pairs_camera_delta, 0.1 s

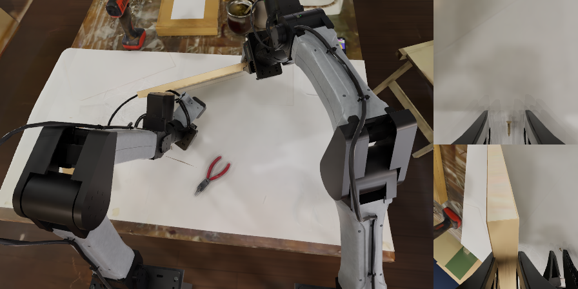R 76 -201 713, -38 0 93, 26 96 11, 17. L -79 -54 824, 32 -20 93, 80 58 -15, 28. Camera 721, -7 -46 -88

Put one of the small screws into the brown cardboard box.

R: position x=+0 y=+0 z=+0 rotation rx=+0.0 ry=+0.0 rz=+0.0 grip=-4 | L: position x=-2 y=+8 z=+9 rotation rx=-1.5 ry=+0.8 rz=+0.3 grip=-1
